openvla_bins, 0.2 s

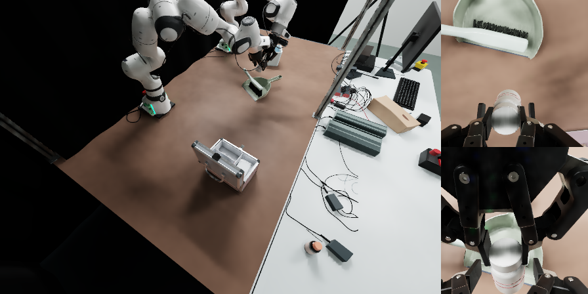R 267 -543 1196, 37 26 89, 64 63 -45, 70. L 280 -566 1179, -36 77 53, 64 62 -45, 37. Camera 870, 1 -59 -81

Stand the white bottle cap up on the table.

126 128 125 128 129 128 204 128 128 128 128 128 128 0
